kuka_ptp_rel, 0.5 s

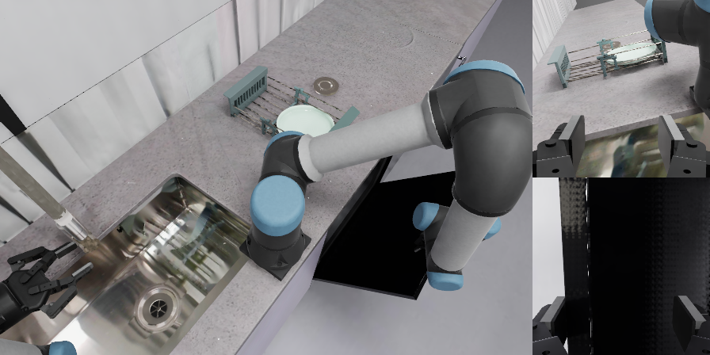R joints -333 -37 116 -162 -86 117, -362 -653 -206, 14 0 -99, 99 0 14, 61. L joints -218 -69 156 -246 -144 30, 233 38 227, -6 -98 -21, -97 10 -22, 45. Camera -211 6 856, 35 -45 -82, -79 -61 0

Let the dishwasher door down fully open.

R: PTP_REL {A1 -1.08, A2 2.91, A3 -3.66, A4 0.82, A5 -0.14, A6 -1.09}
L: GRIP(45.3)
